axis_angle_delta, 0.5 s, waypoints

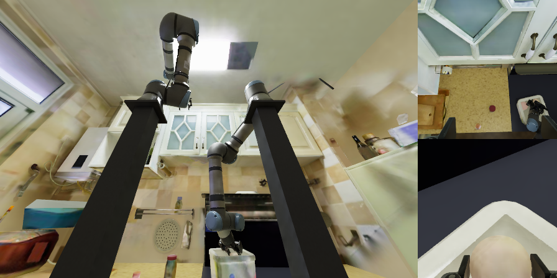R 538 -179 119, 59 -39 -71, -55 -83 0, 65. L 375 225 1194, 48 -1 -88, -1 -100 1, 88. Camera -459 -25 305, 83 1 55, 0 -100 0

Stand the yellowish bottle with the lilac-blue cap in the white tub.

right position: -1.5 0.7 4.9; rotation: -0.49 -0.86 -0.15 0.1; gripper: 6.6
